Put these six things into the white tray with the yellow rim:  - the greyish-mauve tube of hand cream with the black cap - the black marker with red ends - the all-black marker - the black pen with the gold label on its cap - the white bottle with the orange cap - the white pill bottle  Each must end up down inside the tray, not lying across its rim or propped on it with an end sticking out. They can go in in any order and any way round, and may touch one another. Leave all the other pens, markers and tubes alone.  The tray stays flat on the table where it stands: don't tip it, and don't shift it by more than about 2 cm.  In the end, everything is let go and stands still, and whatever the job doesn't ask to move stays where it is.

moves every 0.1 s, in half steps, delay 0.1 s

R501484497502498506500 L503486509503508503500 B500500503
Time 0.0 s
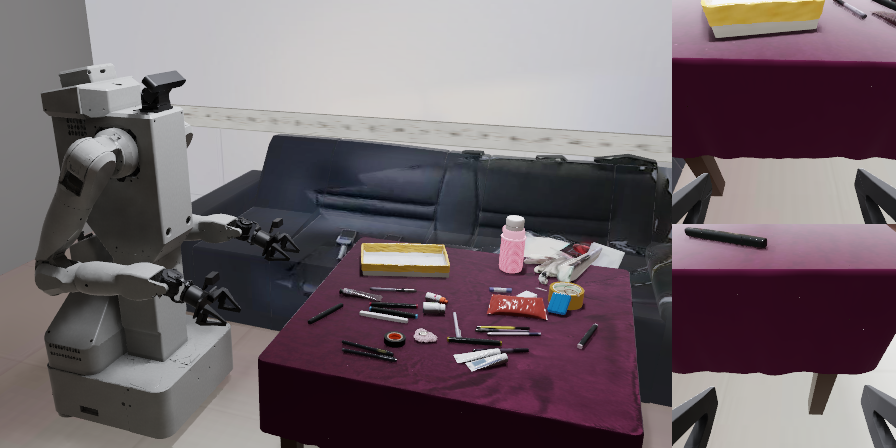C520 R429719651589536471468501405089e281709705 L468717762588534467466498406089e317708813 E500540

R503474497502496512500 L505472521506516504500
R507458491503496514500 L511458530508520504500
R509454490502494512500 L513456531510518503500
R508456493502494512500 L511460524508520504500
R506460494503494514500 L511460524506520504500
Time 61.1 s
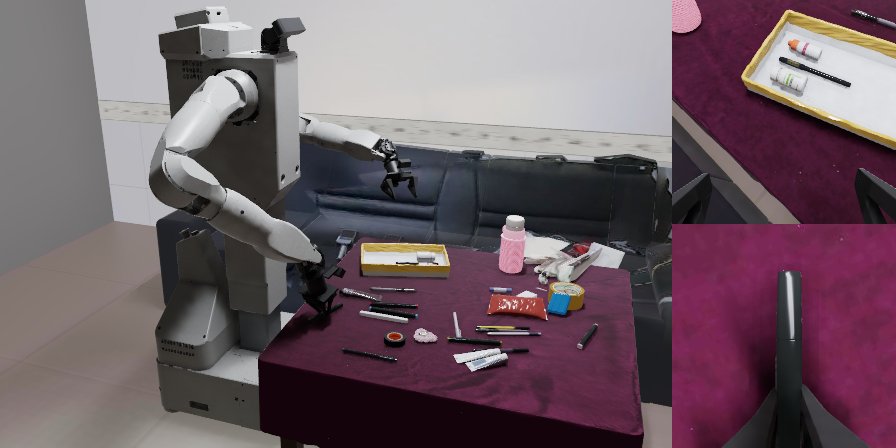C520 R497718654522594527575501434013e406603601 L571674797528565429407500463089e461629890 E500560

R505500496497502497488
R505500496
R505502496
R505502496
R505502496
R505502496
R505502496
R505500496
R505502496
R506464498
R506428498
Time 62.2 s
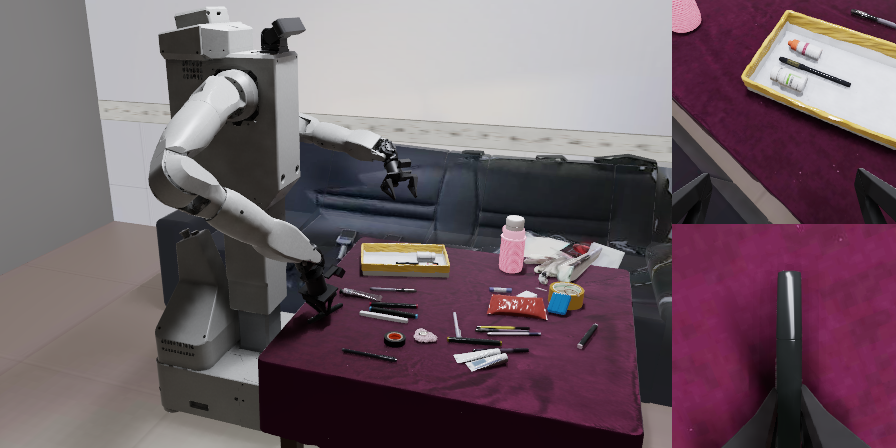C520 R497718654523594526575500434013e406603601 L571674797528565429407500463089e461629890 E500560

R514400523500508500490
R534390530499516498490
R544422552501516497490
R540456571504514499490
R537474574504516501490
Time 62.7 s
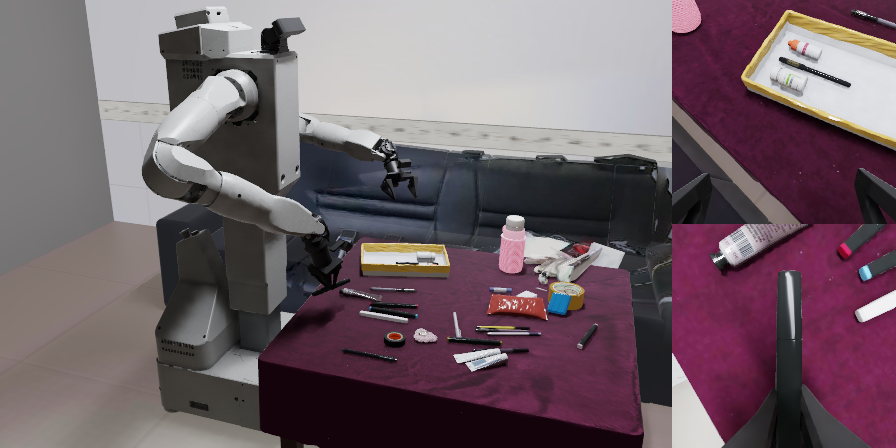C520 R504698661527594522566499425013e405599600 L571674797528565429407500463089e462629890 E500560

R519486555505510502490
R520492557505508502490
R531494559503512501490
R539494569502516499490
R526496561504508501490
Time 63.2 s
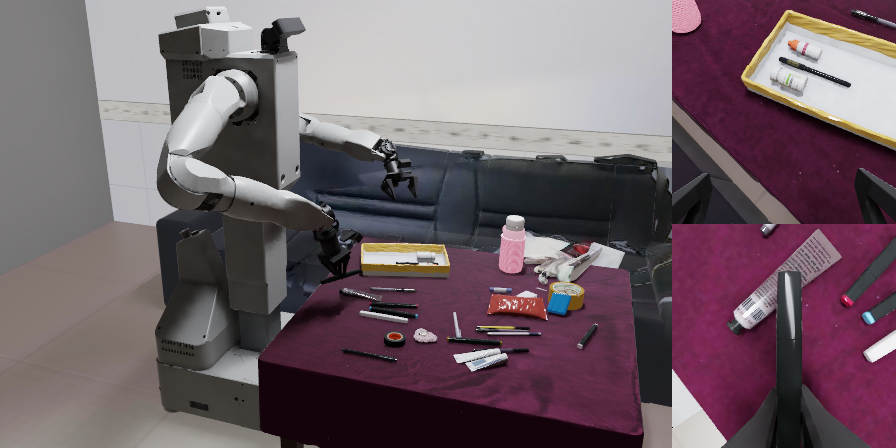C520 R512696673529594519555500417013e413608603 L571674797528565429407500463089e462629890 E500560

R518500564505508502490
R528498560503514501490
R535500570503516501490e557544524
R524500563504508501490e554522515
R529494560504506501490
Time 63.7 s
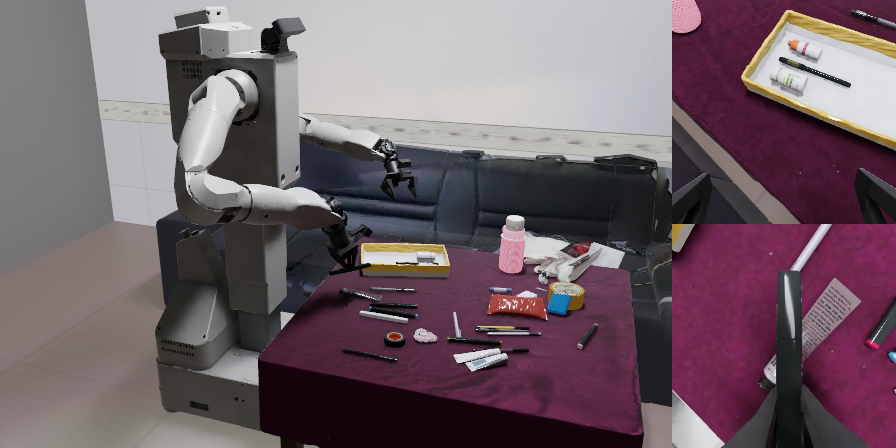C520 R515698691527594521548505412013e423619608 L571674797528565429407500463089e462629890 E500560

R550486550501514497490
R552490562501516497490
R526498563504508501490e558516520
R514504569507508502490e562510519
R531498557503514501490
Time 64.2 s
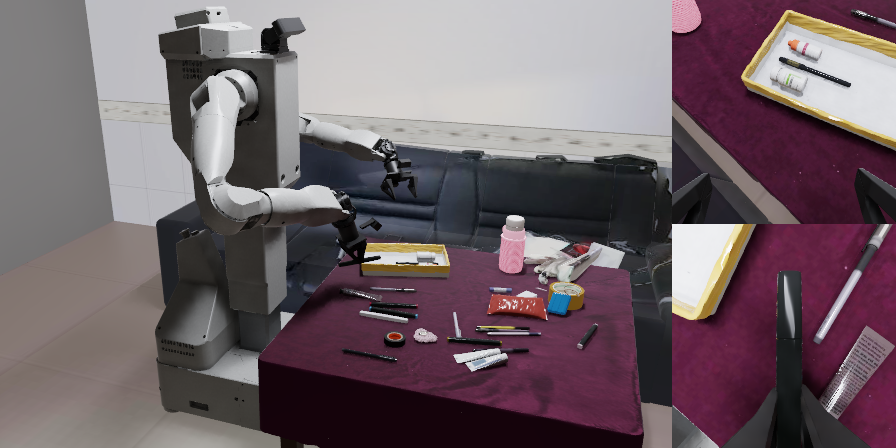C520 R520699703528594519538507408013e435627614 L571674797528565429407500463089e461629890 E500560

R564480556501518496490
R545484554503510497490
R527494565504508501490e564504526
R528500562503512501490e572502530
R545494563500516500490
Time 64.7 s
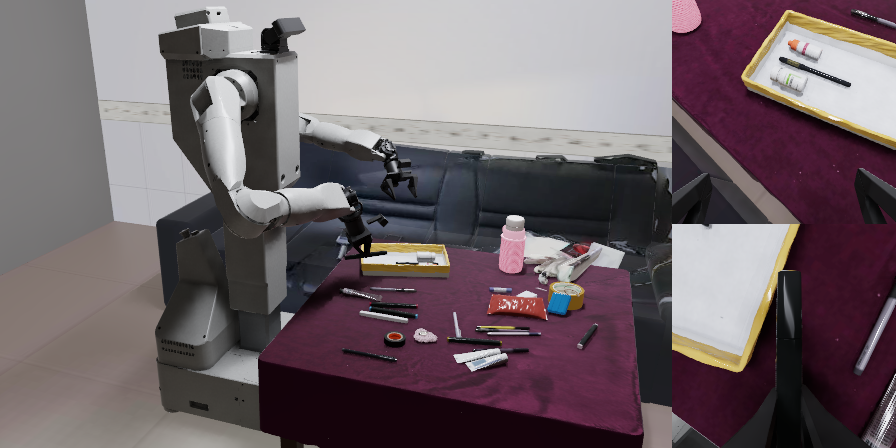C520 R528699713530594514525507403013e448631621 L571674797528565429407500463089e461629890 E500560

R552478552502512495490
R536486559504510499490e563498533
R528498562503512501490e602454524
R545494563499516498490
R554478551500512494490e617428525
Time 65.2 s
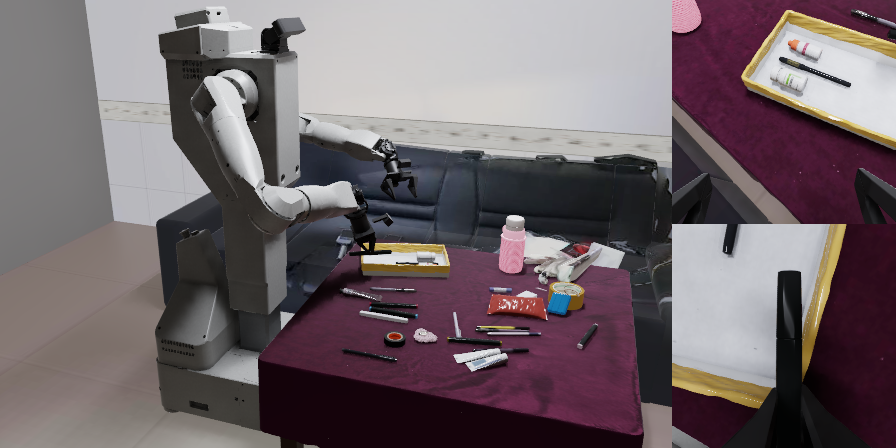C520 R535700726531594513515508401013e465628628 L571674797528565429407500463089e461629890 E500560

R563480558500516494490e627426540
R563490569501518496490e627432559
R561498578501518497490e621442574
R547492562501512497490e584462559
R541506556501512497490e559486560
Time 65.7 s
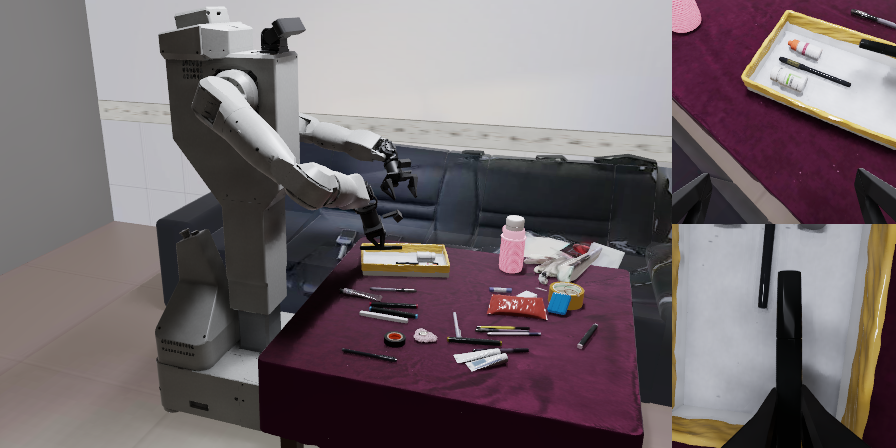C520 R546699740534593509502509400013e486618638 L571674797528565429407500463089e461629890 E500560

R537526551501514497490
R531542546500516500490
R509534539499510503490
R500532525
R502530512
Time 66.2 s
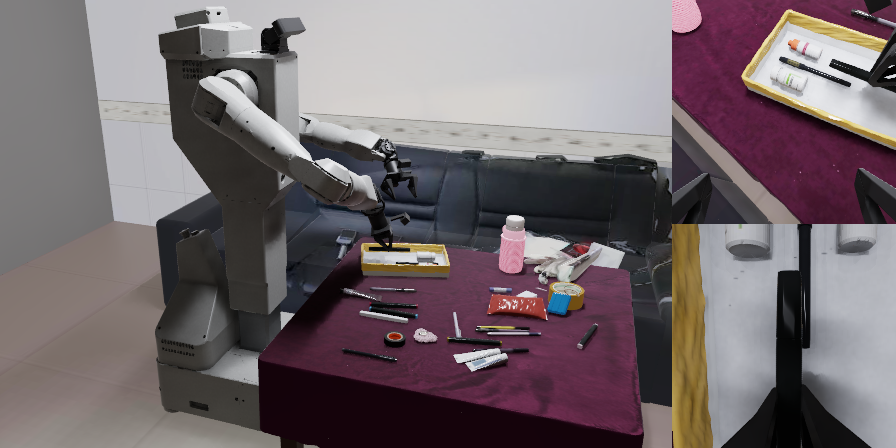C520 R551707749535593507493510401013e493621649 L571674797528565429407500463089e461629890 E500560

R508530504e465556510
R507526495e455562505
R490534501e458558506
R481536500
R491524499
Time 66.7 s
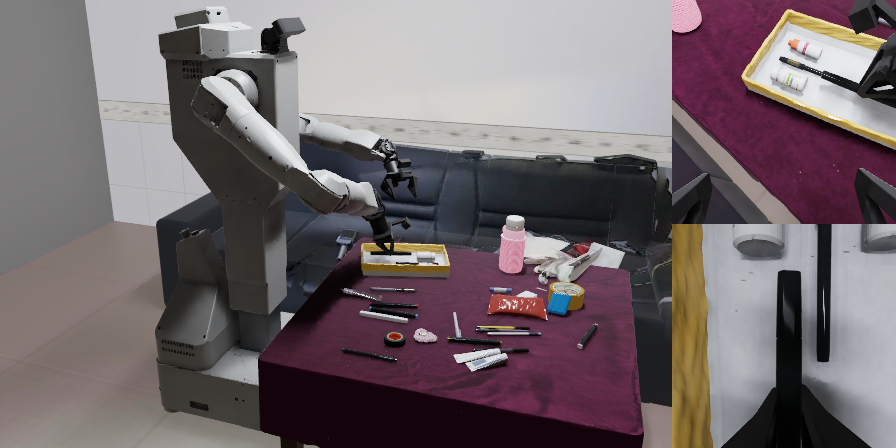C520 R552714750536593507492510401013e490629653 L571674798528565429407500463089e461629890 E500560

R502512499e479526505
R511506500e477530506
R503512501
R487520500
R491510499501500502514e486514503
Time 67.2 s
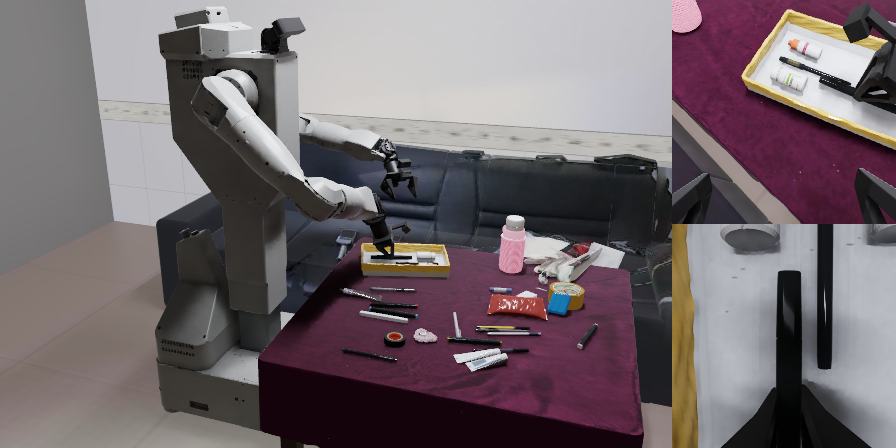C520 R553717749536593506492510401013e487633654 L571674798528565429407500463089e461629890 E500560

R501498502501500502511e490510501
R502496499500502500509
hold
hold
R502494499
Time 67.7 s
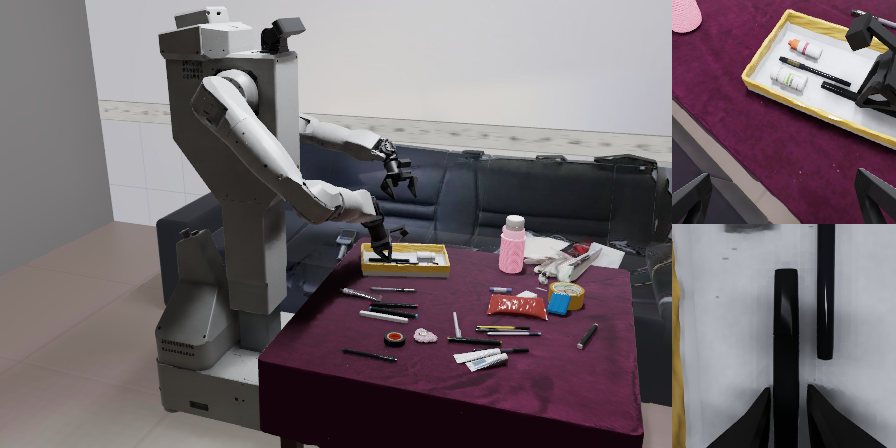C520 R552717750536593507492510401023e485635654 L571674798528565429407500463089e461629890 E500560

R503494501
R504496499
hold
hold
R500462500
R500426500
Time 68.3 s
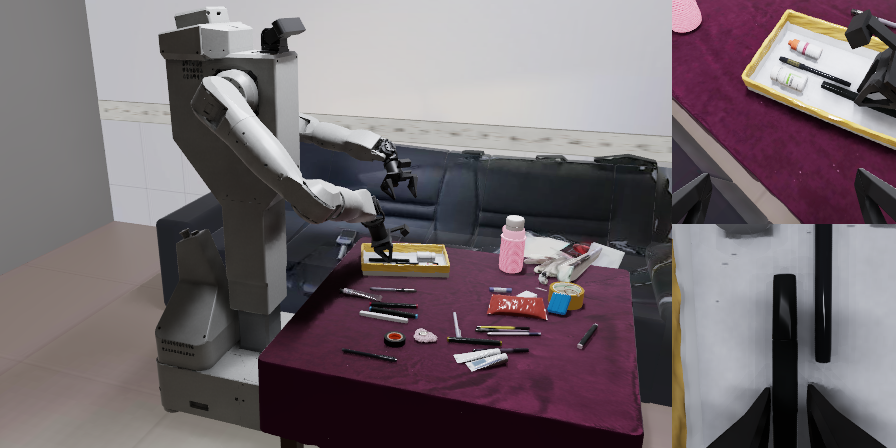C520 R551717749535593506491510401023e487630652 L571674798528565429407500463089e461629890 E500560

R508394470e559378452
R517374441e544370432
R511400416497500497500e508400421
R504440395e477436417
R501470394494502500500
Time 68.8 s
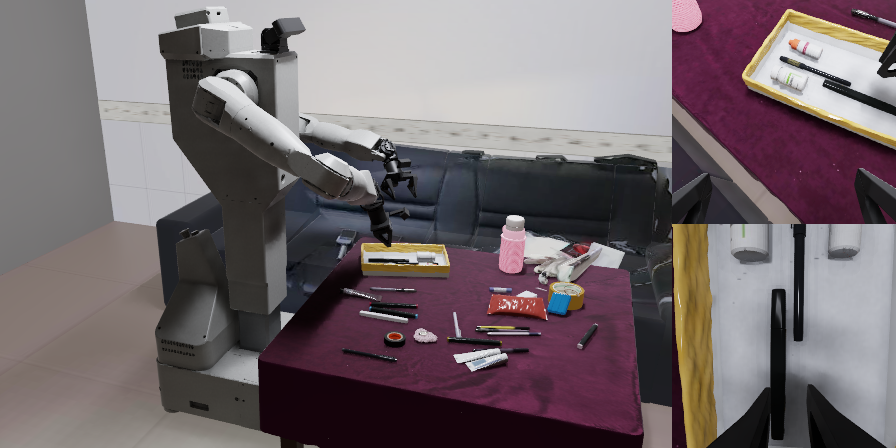C520 R553697739537593507493510401023e493614643 L571674798529565430407500462089e461629890 E500560

R490498440
R486500448496500501505e462506463
R490494448500498500505e450514460
R489494432500500500500
R486506437
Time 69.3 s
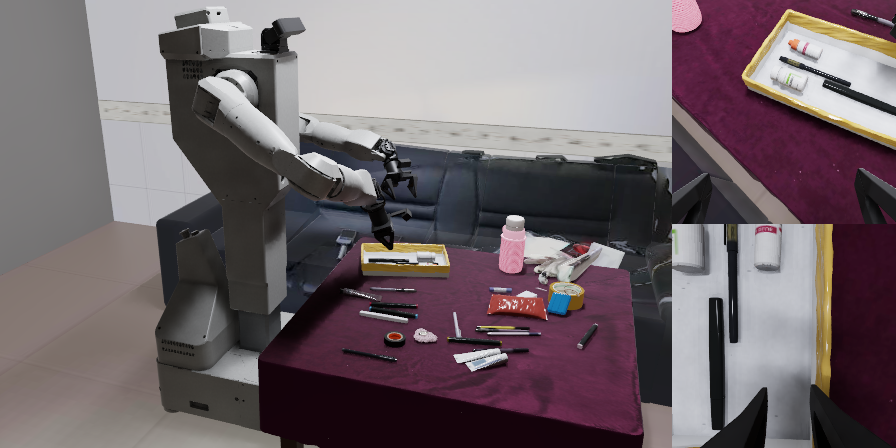C520 R551695724537593505492509401027e483612631 L571674798529565429407500462089e461629890 E500560

R487508439e448518467
R492498441498498501500e438528467
R484502429499500503500
R478514442498502505500
R487508439497502503500e447518476
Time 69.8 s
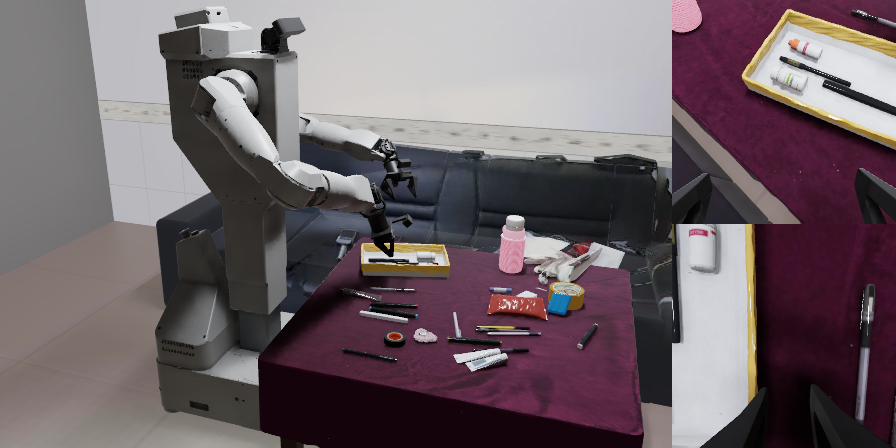C520 R549697707535594502490505401027e471614622 L571674798528565429407500463089e461629890 E500560

R493498439e441520476
R486504429498502501500
R476516443
R486508441496502501505
R491500438496498501505e454500478
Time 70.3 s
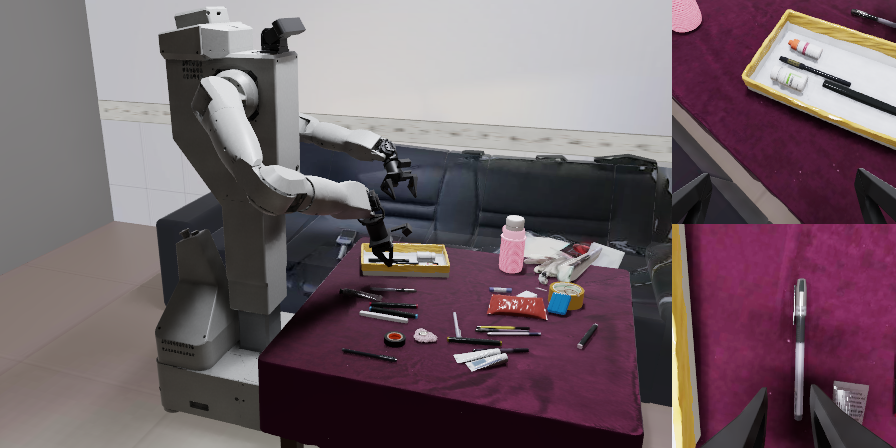C520 R547697693535594500490504401028e460615615 L571674798528565429407500463089e461629890 E500560

R491498427e447498476
R489504445
R480514443
R488512436497502503500
R492506435
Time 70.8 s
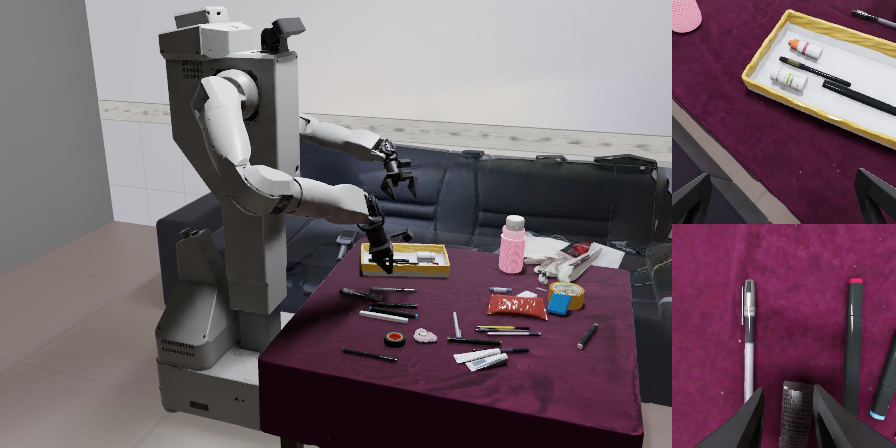C520 R546697681535594500491504400031e451613611 L571674798528565429407500463089e461629890 E500560

R495504443e466498488
R498512452e471506495
R500520468
R494528477499500503500
R496522482
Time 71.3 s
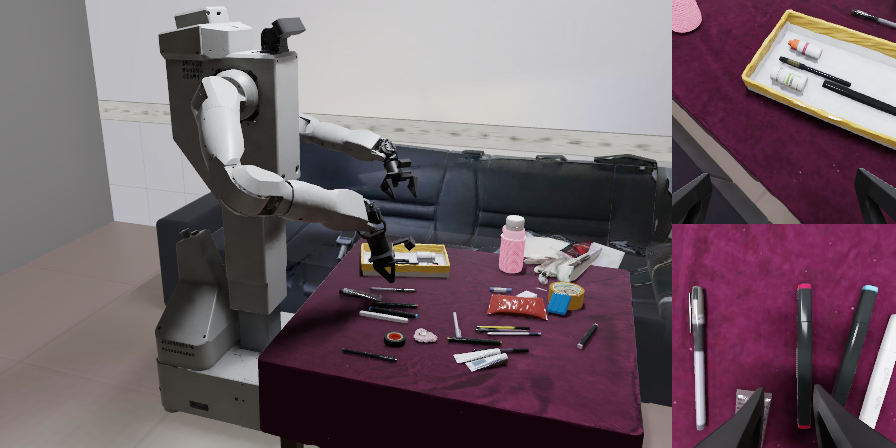C520 R547700669535594498489502401031e446613609 L571674797528565429407500463089e461629890 E500560

R498514484
R500510483
R499510485
R498512488498498501500
R497512486e491510503
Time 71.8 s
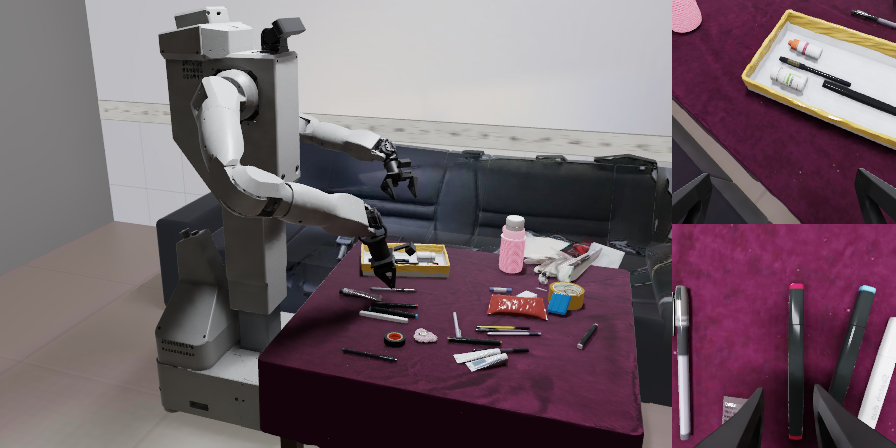C520 R548702667535593498490502401031e446614609 L571674797528565429407500463089e461629890 E500560

R496508489e491512503
R492510494
R495504498
hold
hold
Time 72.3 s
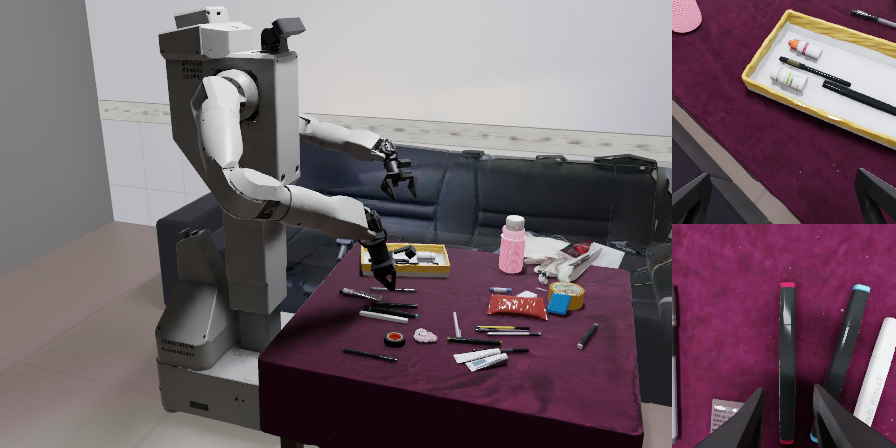C520 R547703666535594498490501400031e445616610 L571674797528565429407500463089e461629890 E500560

hold
R509524495498500501500
R517544494
R519550493
R513540508501502502500
R510520509
R506516506
